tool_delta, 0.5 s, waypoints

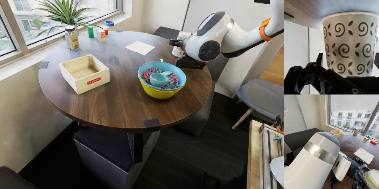R 244 334 801, 0 34 94, -100 0 0, 88. Camera 393, 7 67 74, 99 -10 0

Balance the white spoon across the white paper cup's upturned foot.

R493507432504520503501
